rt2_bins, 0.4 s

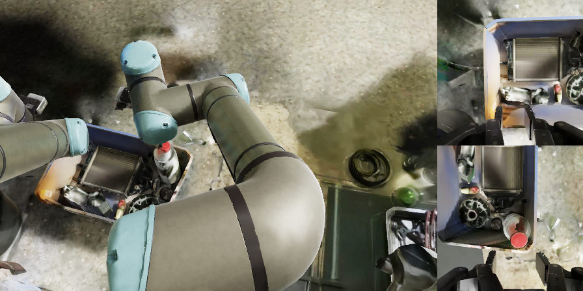R 623 225 329, 0 0 -100, 100 -9 0, 52. L 528 526 301, 3 4 -100, -11 -99 -4, 30. Camera 182 -8 1219, 44 8 -89, 18 -98 0

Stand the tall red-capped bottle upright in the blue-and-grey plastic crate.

0 114 114 159 128 128 128 105 128 128 128 128 128 128 168
